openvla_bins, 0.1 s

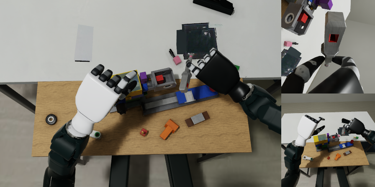R 133 -83 822, -61 -44 65, -47 -46 -75, 11, tips 6 79 186, 23 114 184, 7 87 132, -14 98 127, -34 112 121. L -14 -37 683, 81 -50 31, 1 -51 -86, 31, tips 10 100 184, 1 138 195, 15 94 146, 37 102 140, 57 114 131. Camera 1017, 0 -29 -96

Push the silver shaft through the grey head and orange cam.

120 126 122 128 119 133 0 128 128 128 128 128 128 128 128 128 128 128 128 128 128 128 128 127 129 128 128 128 96 128 128 128 128 128 128 128 128 128 128 128 128 128 128 128
